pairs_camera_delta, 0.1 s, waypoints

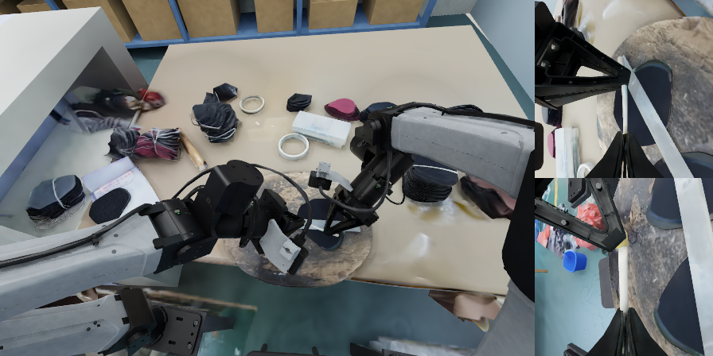R 126 103 467, -56 76 34, 19 -28 94, 5. L 62 88 461, 81 13 58, -37 86 34, 4. Camera 556, -9 -53 -85

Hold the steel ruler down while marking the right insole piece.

R: position x=+4 y=+3 z=+0 rotation rx=+0.1 ry=+0.0 rz=+0.0 grip=-5 | L: position x=+0 y=-1 z=+3 rotation rx=+0.1 ry=-0.3 rz=-0.4 grip=+20
